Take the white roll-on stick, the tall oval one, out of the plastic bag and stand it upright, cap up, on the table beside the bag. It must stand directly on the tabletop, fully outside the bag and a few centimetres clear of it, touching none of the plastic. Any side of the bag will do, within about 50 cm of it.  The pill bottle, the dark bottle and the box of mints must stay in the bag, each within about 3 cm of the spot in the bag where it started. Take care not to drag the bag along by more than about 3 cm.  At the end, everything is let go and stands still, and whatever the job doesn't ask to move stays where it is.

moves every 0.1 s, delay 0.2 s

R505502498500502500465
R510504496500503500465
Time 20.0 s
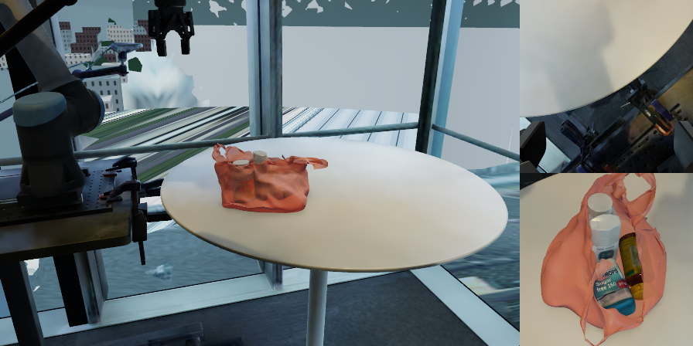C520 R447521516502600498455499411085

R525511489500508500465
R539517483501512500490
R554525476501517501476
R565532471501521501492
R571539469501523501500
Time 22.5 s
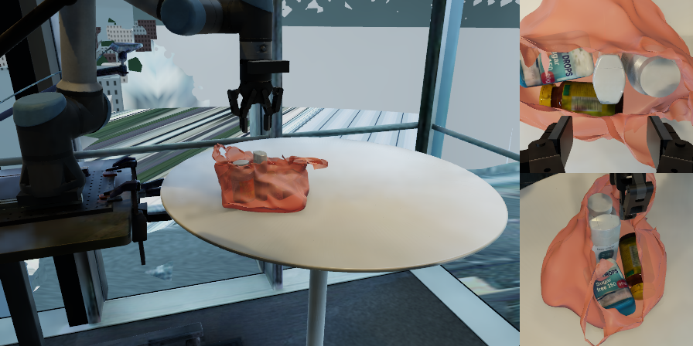C520 R498561494500600500410500457050

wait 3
R502503497
R504507494
R508518487
R511528481
R510533481
R508534484
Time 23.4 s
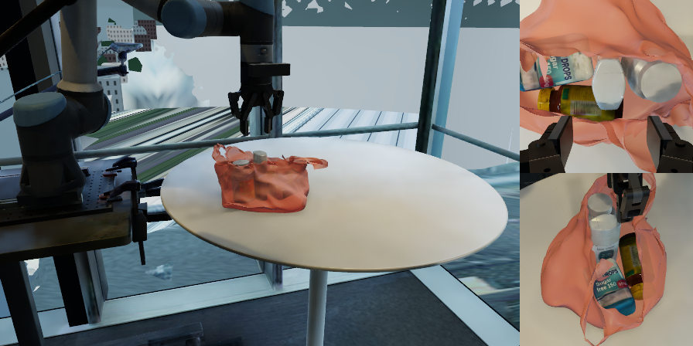C520 R499564492500600500410500456050

R505530489
R503526493
R502522496501501500490
R501519498501501500490
R500513499501501500460
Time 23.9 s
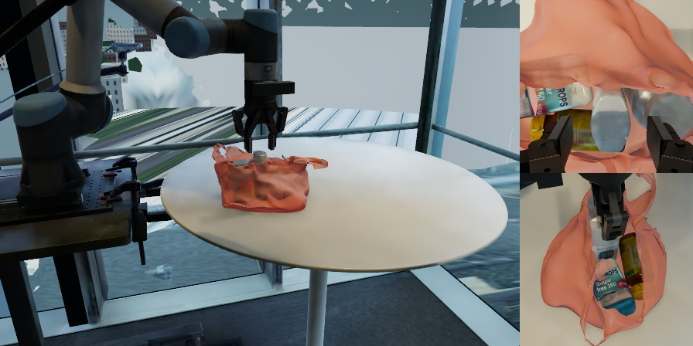C520 R501573488500600500410500456050

R500509499500500500460
R500505500500500500460
R500503500500500500460
R500501500500500500471
R500501500500500500473
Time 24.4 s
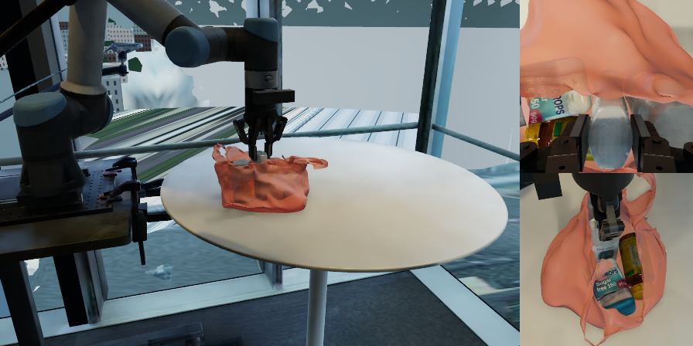C520 R501576488500600500410500457026

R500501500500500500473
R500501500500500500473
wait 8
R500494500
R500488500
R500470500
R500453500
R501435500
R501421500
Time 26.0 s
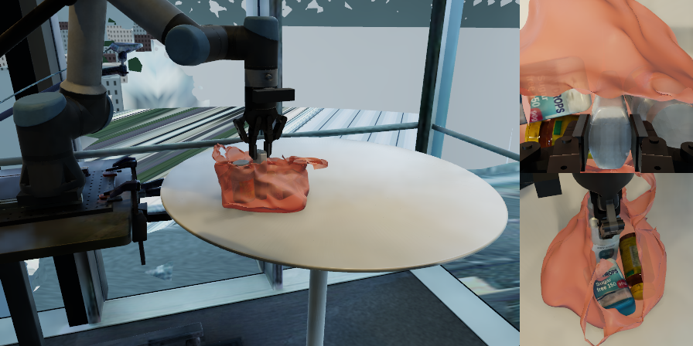C520 R501573488500600500410500457026

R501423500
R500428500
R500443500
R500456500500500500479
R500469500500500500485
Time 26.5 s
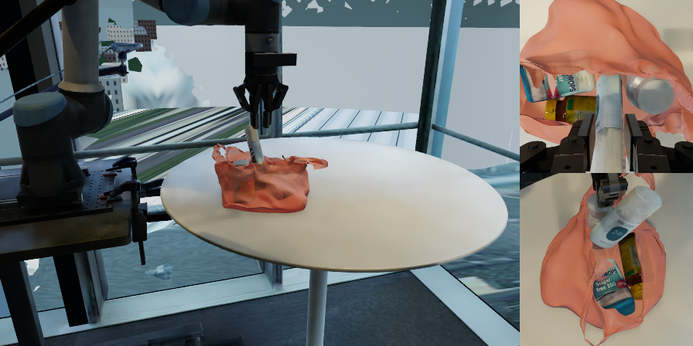C520 R501553488499600500410500457015

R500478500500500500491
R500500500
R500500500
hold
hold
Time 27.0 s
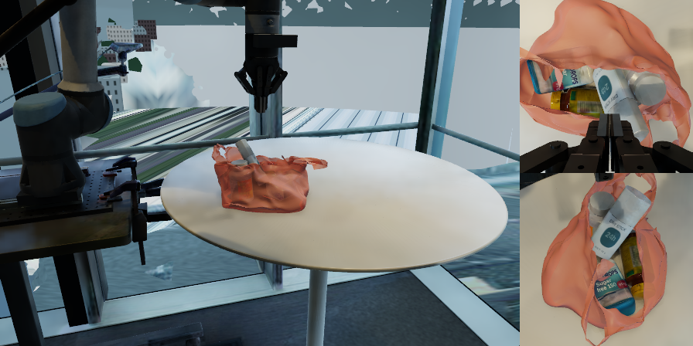C520 R501547488499600500410499457001

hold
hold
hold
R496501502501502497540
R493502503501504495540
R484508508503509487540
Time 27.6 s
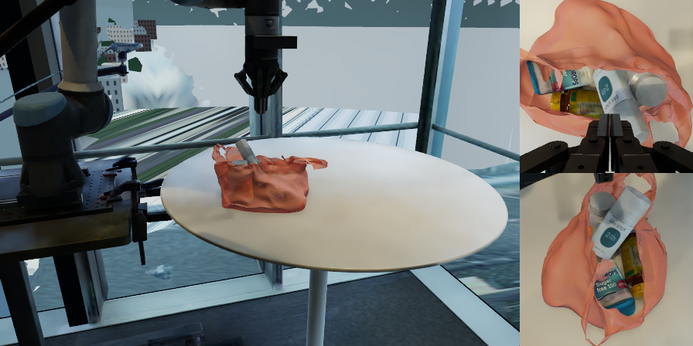C520 R501548488499600500410500457001

R475512512504514480540
R468519516505519473529
R464524518506522468513
R464528518507523466500
R465531518507523465500
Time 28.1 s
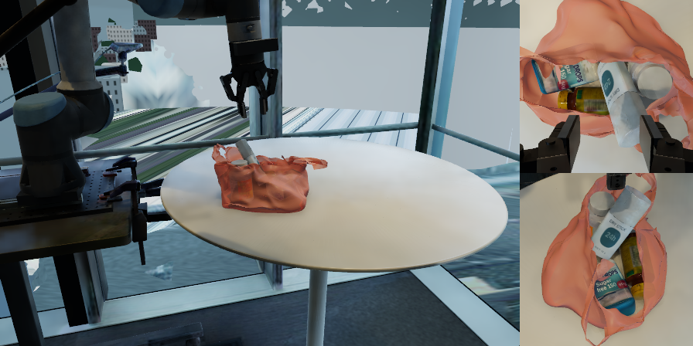C520 R494553492521598503406521471041

R471527515506520471500
R477522512505516476500
R484514508504511484500
R490508505502506490500
R495504503501503495500
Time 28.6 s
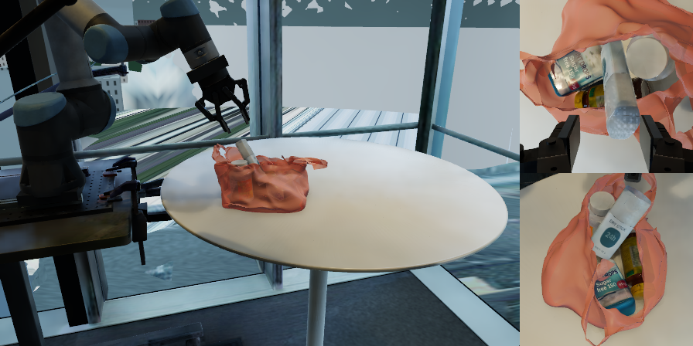C520 R486560496547588501412547490041

R498501502
hold
hold
hold
hold
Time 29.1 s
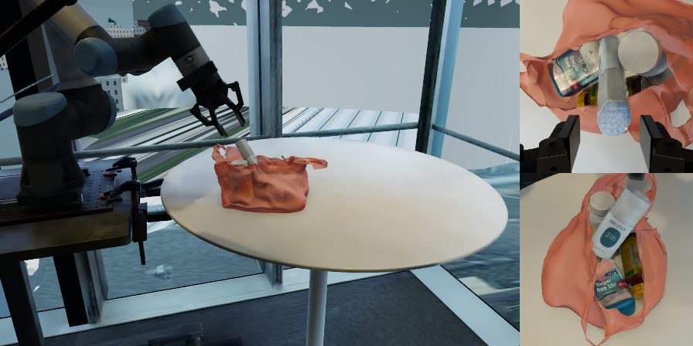C520 R485561496551586501414551493041

R502506501
R505512501500500499500
R509522502499499498500
R513529502498499497500
R514529502
R513527501
R512523501
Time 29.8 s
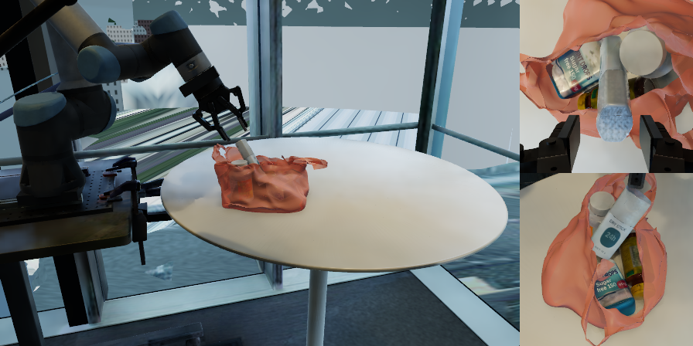C520 R487566497553585500415553492041

R510520500
R507515500500500501460
R504510500500500501460
R503506500500500501460
R502503500
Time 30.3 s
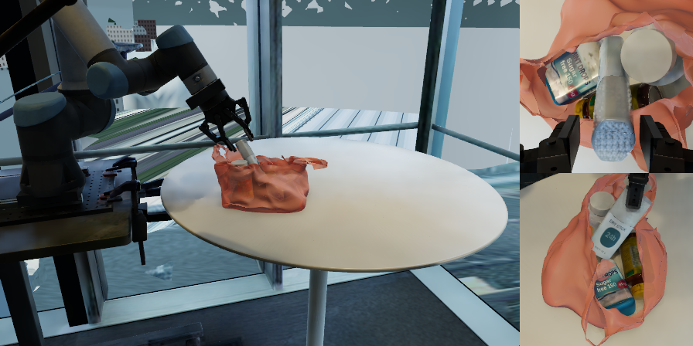C520 R490572497553585500416553492041

R502502499500500500470
R501501499500500500473
R501501499500500500473
R501501499500500500473
hold
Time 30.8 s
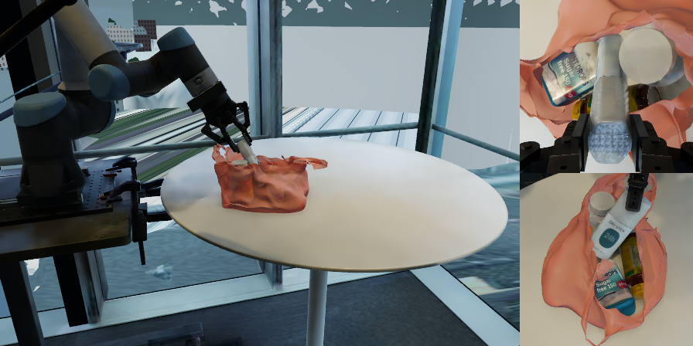C520 R490572497553585500416553492026

hold
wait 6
R498495502
R496490504
R490478508
R486467513
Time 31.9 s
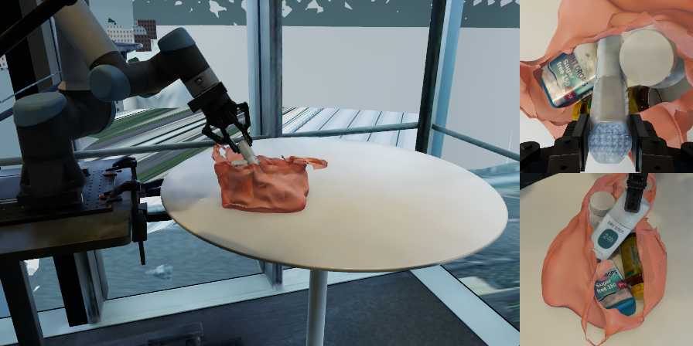C520 R490572497553585500416553492026

R483452517503500505490
R481441521507500509490
R484435522513500516490
R486432523517500521490
R490442519516500519490
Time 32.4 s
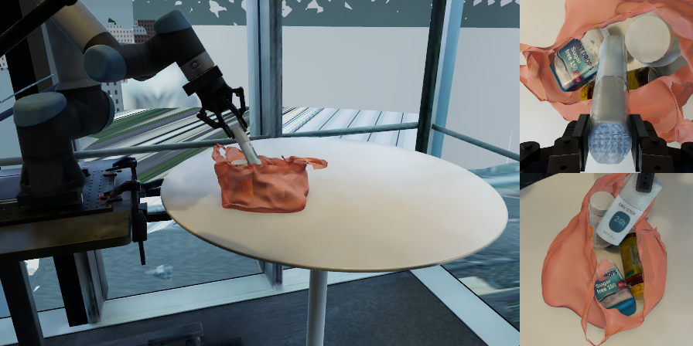C520 R486560501549587503413549494026

R493453515512500514490
R496468510508500509490
R498480506504500505490
R499489503502500502490
R499494502
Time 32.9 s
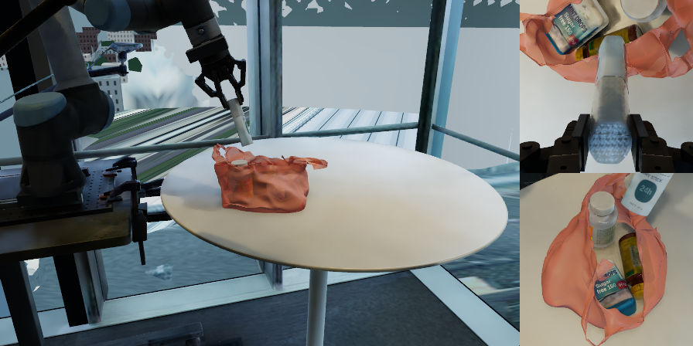C520 R484546505535593515406535499026

R499496501
R500497501
R500498501
hold
hold
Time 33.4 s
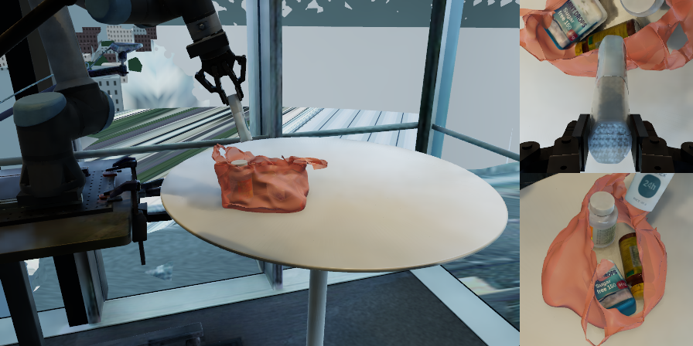C520 R484545506534593516406534499026

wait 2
R500500507500500501490
R501500514501500502490
R501501534507500508490
R502504552513500515490
R502518563521500523490
R502531570526500530490
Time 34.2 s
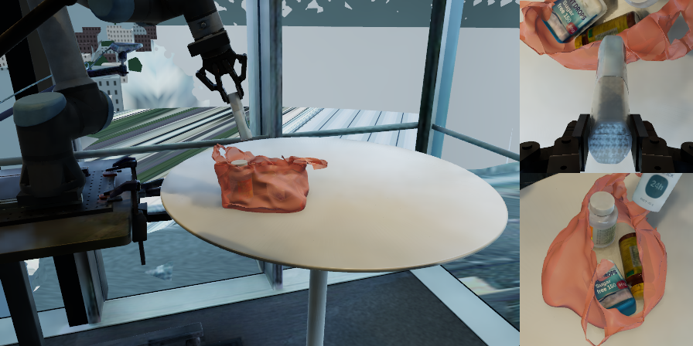C520 R484544511531593518405531501026

R501553559524500528490
R501571547520500524490
R500577531514500516490
R499577518508500510490
R499563510505500505490
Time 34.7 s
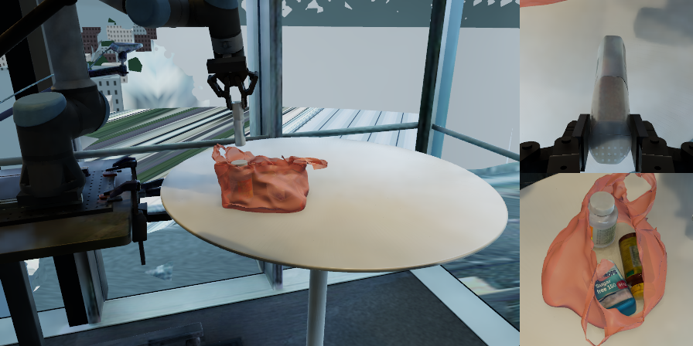C520 R485557528507591540400505505026

R498550505502500503490
R498537503
R498529501
R498520501
R498514501
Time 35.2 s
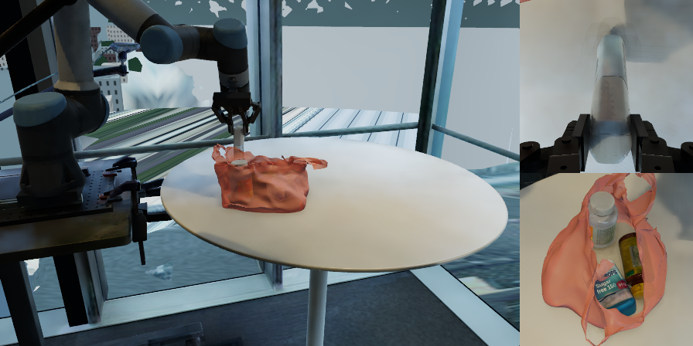C520 R485573530503590543400501505026

R498509500
R498506500
R498505500
R498504500
R498503500
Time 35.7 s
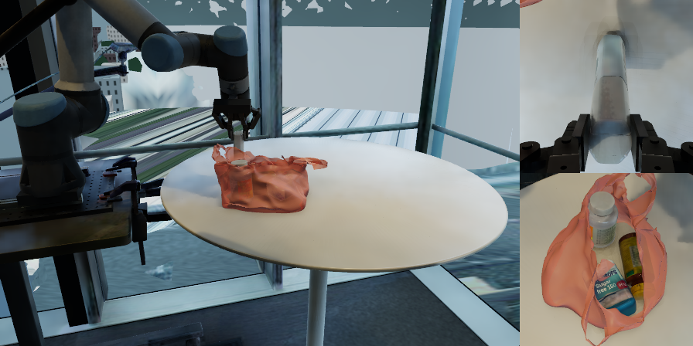C520 R485575531503590543400501505026

R499502500
hold
hold
hold
R500501500
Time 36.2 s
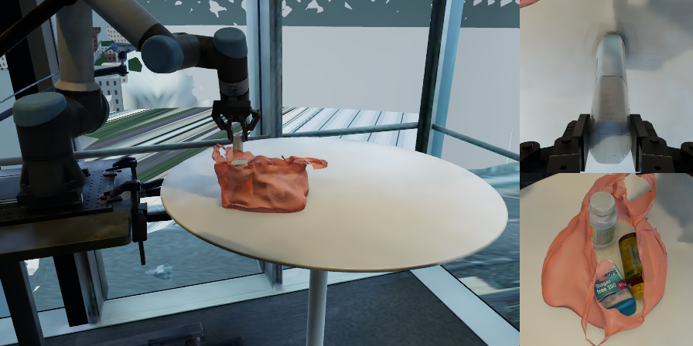C520 R485576531502590543400500505026

R500502500
R500503500
R500503500
R500503500
R500503500
R500500500
hold
R500499500
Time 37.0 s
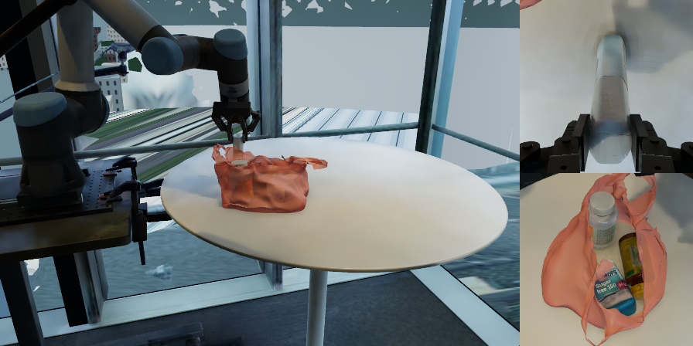C520 R485577531503590543400501505026

R499498500
R499497501
R500496501
R500495501
R500495501
R501496500
R501496500
R501496500
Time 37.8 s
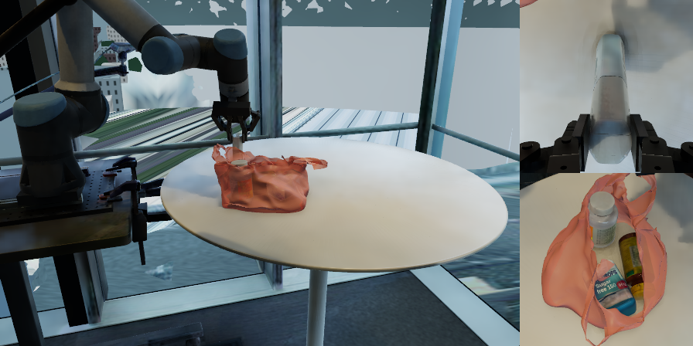C520 R485577531502590544400500505026

R501496500
R501497500
hold
hold
hold
hold
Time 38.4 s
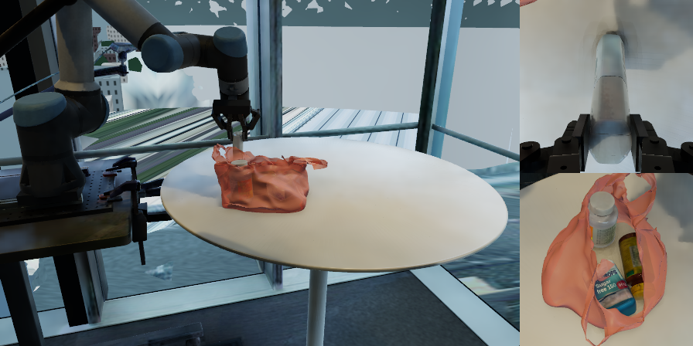C520 R485576531502590543400500505026

hold
R500501500500500500527
R500501500500500500527
R500501500500500500527
R500500500500500500527
R500496498500500500540
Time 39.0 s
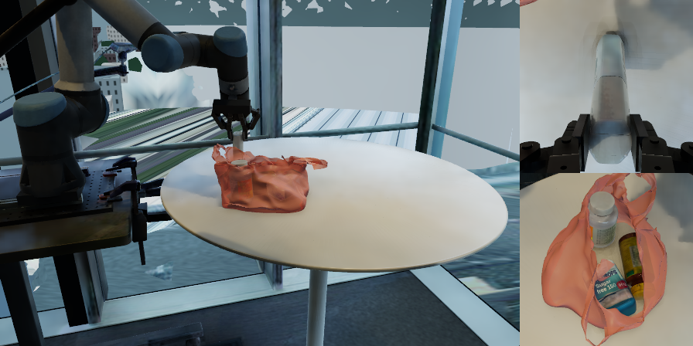C520 R485576531502590543400500505029

R499492496500500500540
R499480490500500500531
R499470485500500500531
R499461480500500500521
R499456478500500500506
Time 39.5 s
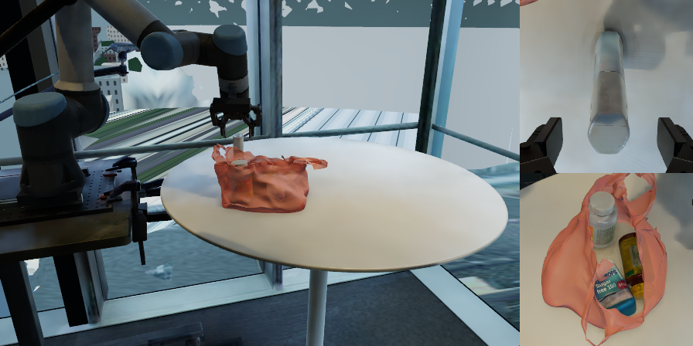C520 R485573530502590543400500505079

R499460480
R499465482
R499474487
R500482490
R500488493
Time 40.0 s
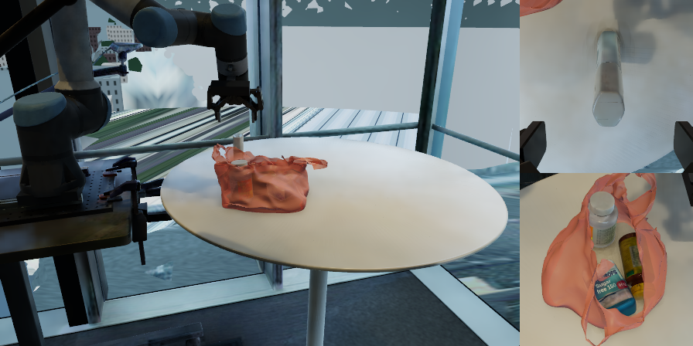C520 R484562524502590543400500504084

R500493495
R500496497
R500497498
R500498498
R500498498
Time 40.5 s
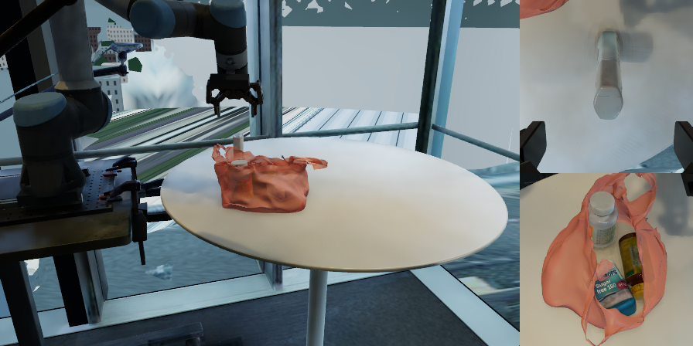C520 R484559523502590543400500504084

R501499498
hold
hold
hold
hold
hold
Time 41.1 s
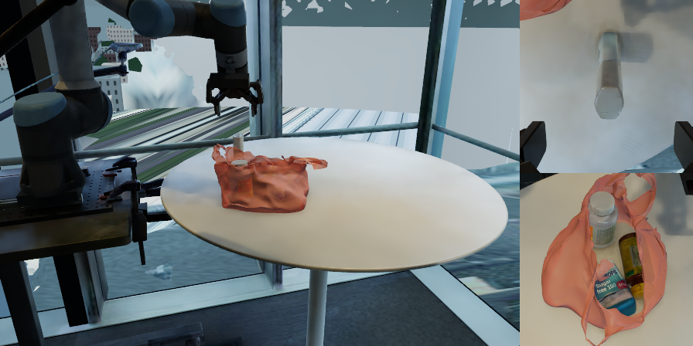C520 R484559523502590543400500505084

hold
hold
hold
hold
hold
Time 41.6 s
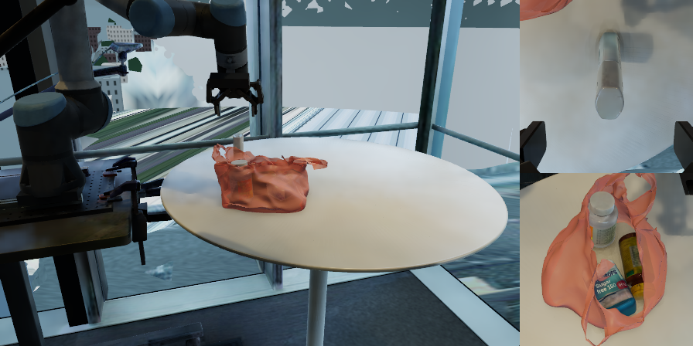C520 R485559523502590543400500505084

hold
hold
hold
hold
hold
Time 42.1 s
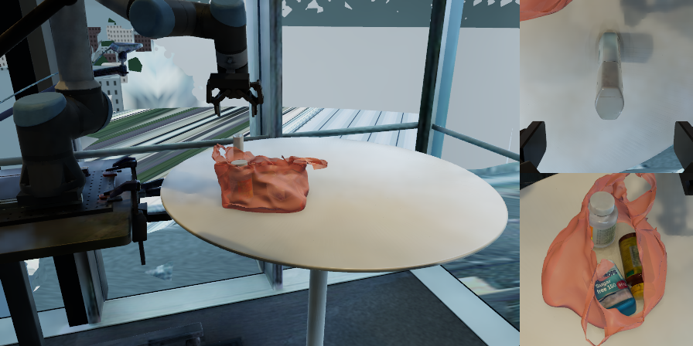C520 R485559523502590543400500505084

done
